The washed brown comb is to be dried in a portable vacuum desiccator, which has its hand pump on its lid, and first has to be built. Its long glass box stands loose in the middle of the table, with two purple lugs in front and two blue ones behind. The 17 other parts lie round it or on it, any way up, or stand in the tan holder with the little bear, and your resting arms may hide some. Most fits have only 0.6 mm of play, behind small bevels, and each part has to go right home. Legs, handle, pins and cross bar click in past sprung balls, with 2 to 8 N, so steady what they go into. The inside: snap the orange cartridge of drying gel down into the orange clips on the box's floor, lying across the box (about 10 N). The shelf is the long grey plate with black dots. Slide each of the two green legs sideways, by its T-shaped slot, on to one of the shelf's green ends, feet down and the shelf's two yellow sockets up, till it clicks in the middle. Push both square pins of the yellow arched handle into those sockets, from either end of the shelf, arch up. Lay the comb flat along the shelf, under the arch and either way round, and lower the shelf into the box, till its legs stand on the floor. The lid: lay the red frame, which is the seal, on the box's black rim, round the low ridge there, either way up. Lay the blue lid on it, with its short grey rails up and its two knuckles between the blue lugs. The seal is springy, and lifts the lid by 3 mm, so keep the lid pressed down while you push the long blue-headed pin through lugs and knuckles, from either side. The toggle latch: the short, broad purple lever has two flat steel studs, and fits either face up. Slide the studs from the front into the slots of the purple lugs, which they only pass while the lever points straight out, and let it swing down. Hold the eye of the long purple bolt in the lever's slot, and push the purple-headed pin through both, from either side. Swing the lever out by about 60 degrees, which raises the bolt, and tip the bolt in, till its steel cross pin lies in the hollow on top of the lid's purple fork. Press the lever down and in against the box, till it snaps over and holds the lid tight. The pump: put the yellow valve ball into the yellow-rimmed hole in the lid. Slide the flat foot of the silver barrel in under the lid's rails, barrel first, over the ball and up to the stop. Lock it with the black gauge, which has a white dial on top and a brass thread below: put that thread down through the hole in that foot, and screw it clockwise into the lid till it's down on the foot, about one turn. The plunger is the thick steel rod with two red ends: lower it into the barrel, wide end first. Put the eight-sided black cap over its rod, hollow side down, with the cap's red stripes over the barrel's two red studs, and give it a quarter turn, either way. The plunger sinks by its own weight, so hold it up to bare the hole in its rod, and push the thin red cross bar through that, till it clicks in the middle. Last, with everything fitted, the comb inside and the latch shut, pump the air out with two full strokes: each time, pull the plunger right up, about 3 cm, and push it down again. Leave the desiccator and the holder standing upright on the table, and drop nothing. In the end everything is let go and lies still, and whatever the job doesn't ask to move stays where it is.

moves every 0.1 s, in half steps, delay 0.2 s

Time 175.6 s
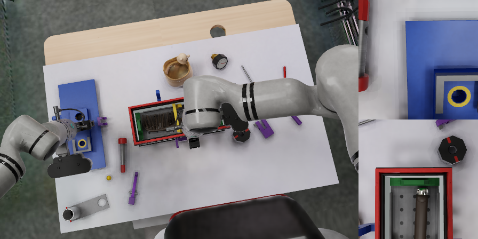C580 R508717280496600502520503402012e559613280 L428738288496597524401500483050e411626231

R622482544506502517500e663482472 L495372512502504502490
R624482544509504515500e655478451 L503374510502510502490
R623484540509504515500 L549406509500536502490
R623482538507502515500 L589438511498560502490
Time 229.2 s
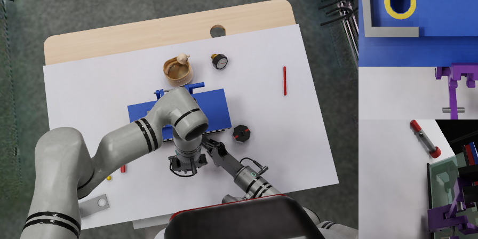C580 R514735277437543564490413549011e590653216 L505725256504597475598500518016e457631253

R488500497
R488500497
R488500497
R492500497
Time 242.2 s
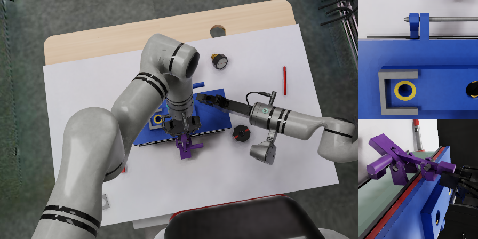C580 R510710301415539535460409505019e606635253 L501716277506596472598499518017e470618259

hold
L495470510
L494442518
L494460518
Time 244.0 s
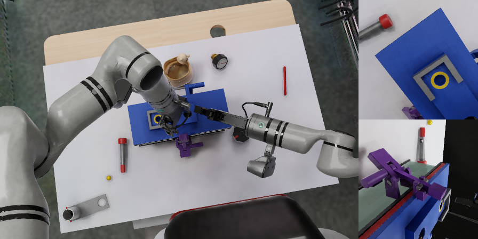C580 R507704290416541535451415483000e611636242 L499709286522597492534500594058e443618259

R469532382545482472500 L492528519500436496500e479540472
R477574423528490483500 L499540510500466498500e500540478
R484608462511498495500 L512546499
R491626487 L512536499
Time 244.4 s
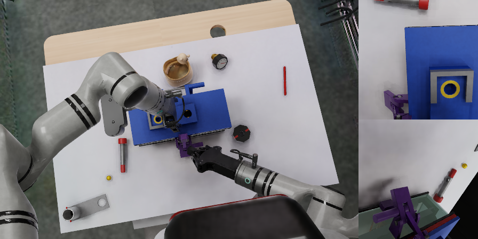C580 R502710266421547538439440448000e608643217 L497713291526597504483500599062e437623254

R486620497e418546562 L508524497
R486564503e450528555 L502514498500500500460
R489506515 L500506498500500500460
R490490503 L498502500500500500460
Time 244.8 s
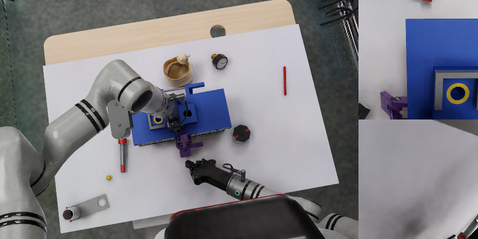C580 R502736262422548539438444446000e594651218 L499719291526596504482500598056e439627253

R496498500 L498502500500500500460
L498502500500500500460
hold
hold
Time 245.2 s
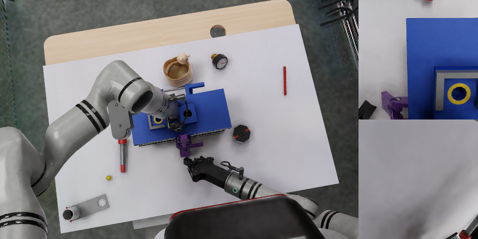C580 R501735263421547540438443446000e592652220 L499719291526596504482500598050e440627253

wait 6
R499506506
R499510512
R496510516
R494510516
R497512514
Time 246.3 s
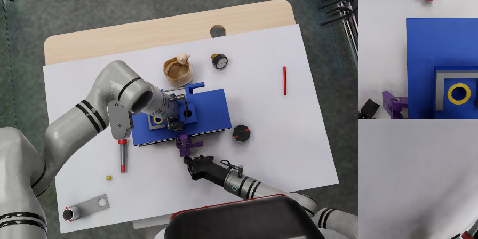C580 R501737264421547539438443446000e591653222 L499720291526596504482500598050e439627253

R497514512e480504524
R497514512e480504524
R496512516
R496510516
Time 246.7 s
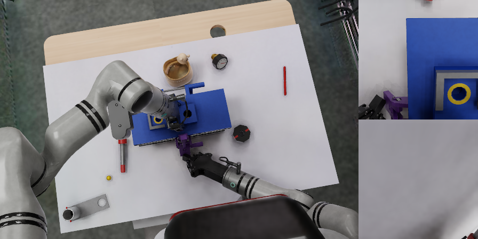C580 R500740267421547539439443445000e587654226 L499720291526596504482500598050e439627253

R494508516
R497504512
R497500510
R499502512
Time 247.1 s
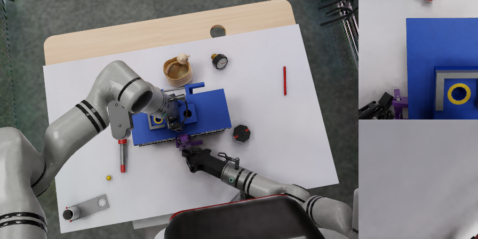C580 R500742269421547539438443446000e583654229 L499720291526596504482500598050e439627253

R499502512
R497500510
R497500510
R499500512
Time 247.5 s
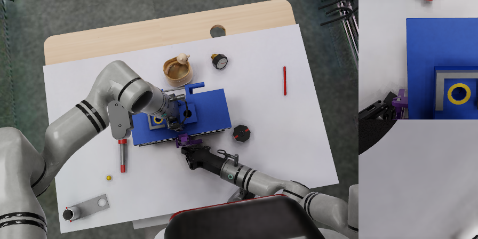C580 R499743271421547539439443445000e581655230 L499720291526596504482500598050e439627253

R499500512
R501500508
R502500504
hold
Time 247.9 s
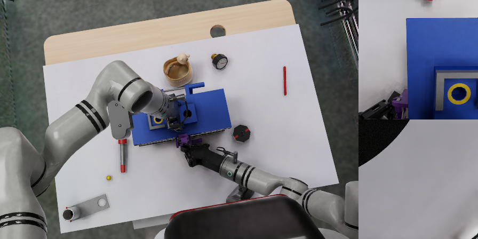C580 R499743273421547539439443445000e580655232 L499720291526596504482500598050e439627253

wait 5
R517490496
R533480487
R550484485
R554488483
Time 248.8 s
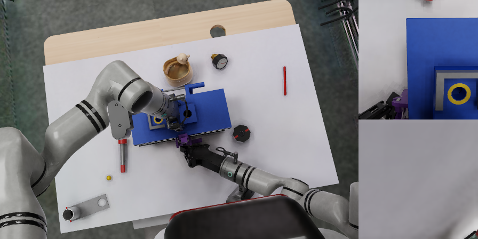C580 R499740272420546539440442445000e583654231 L499720291526596504482500598050e439627253

R533492487 L498502500500500500514
R517502496 L498502500500500500510
R504502498 L500502500500500500508
L502500500
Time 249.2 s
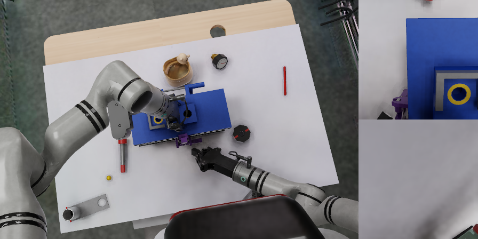C580 R506738270421547540439443445000e593652228 L499720291526596504482501598055e439627253

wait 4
L498484498
L494472497
L488470501
L492482503
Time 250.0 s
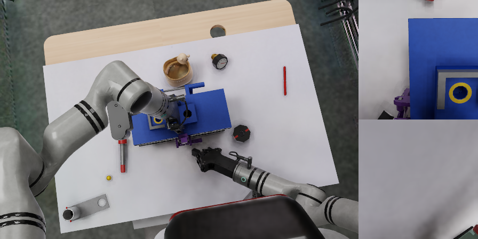C580 R507738270421547540439443445000e593652228 L499718290527596504482501598059e439626253

L494484503
L496482502
L496484502
L496486502
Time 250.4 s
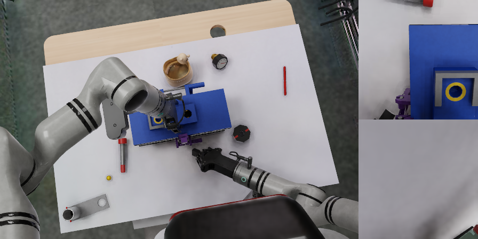C580 R507738270421547540439443445000e593652228 L497714290526596504482501598059e436625253

L496486502
L496486502
L496488502
L498490502
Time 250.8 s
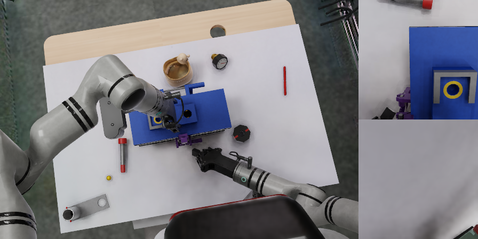C580 R507738270421547540439443446000e593652228 L496712290526596504482501598059e435623253

L500494502
L500496502
L500496502
L500496502
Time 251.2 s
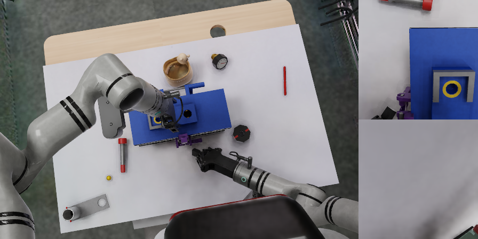C580 R507738270421547540439443446000e593651228 L496711290526596504482501598059e434623253

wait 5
R510446503495506508500 L469506465501518506500
R519394508490514517500 L438512430503536512500
R560410520476538538500 L414518415502542516500
R590446525463556555500 L416516417503542514500
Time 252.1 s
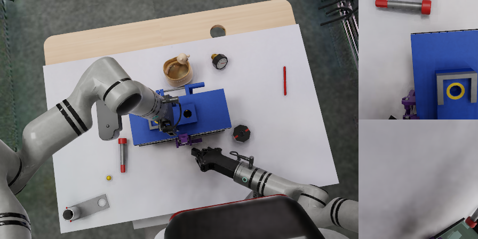C580 R506730270420544541440438449000e597650226 L493710285525597503492499600059e431622252

R592468525462560563500 L418516418503540514500
R583472530464562565500 L418516418503540514500
R578476524458562560500 L418516418503540512500e448498453
R578476520452562558500 L420516416503540512500e451498449
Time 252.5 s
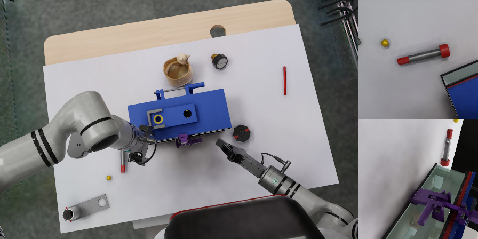C580 R524718276427526563460409491000e603647218 L477713267515599499524498597059e419621245

R585482512441562549500e538458417 L424532418503538514468
R590484507432558542500e559432411 L429546425503536512468
R589486493424552535500 L458576456501520506480
R586488484417546530500 L482602480500506504495
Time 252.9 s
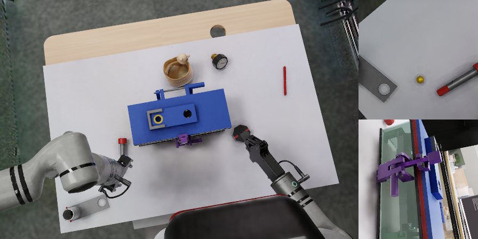C580 R540713280450529582506407537000e604643204 L462718251505600498553499585040e411621236

R535486491435530528500 L503564492
R524488480452520521500 L509518493e506526478
R522494476469516513500 Le500516478
R557498471447524511500 L498502496
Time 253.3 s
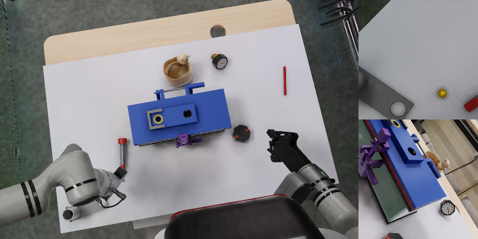C580 R554710280463559572536438570000e605630185 L458732246503600498558500582028e411627231

R563486476421534523500e507554557
R574478479407538523500e590556627
R550484487439520512500e582536604
R520486502480502500500e539512552
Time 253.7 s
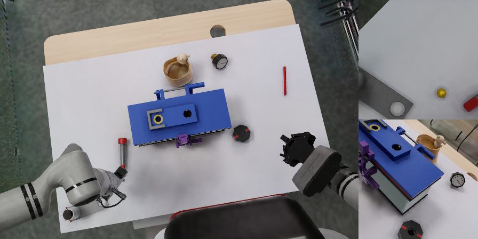C580 R564709275465580549559478578000e592635181 L458732246503600498558500582028e411629229

R496496500
R496498500
hold
hold
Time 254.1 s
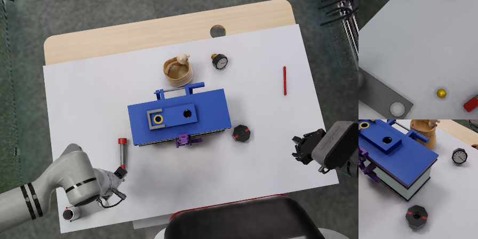C580 R569707274465587536563493577000e601639192 L457732246503600498558500582028e411629228

hold
L477516510502500502500
L458528520
L452528517502500504500
L469528509
L484530502e506518482
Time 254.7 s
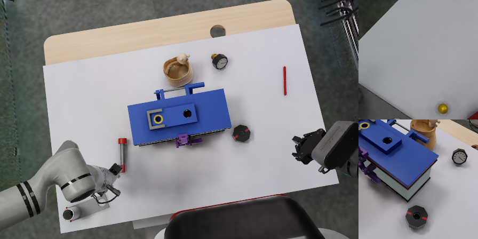C580 R569707274465586536563493577000e601639192 L452736249502600499558500581028e411629227

L492526499500498500500e508520483
L494522499
L496518502
L498516498
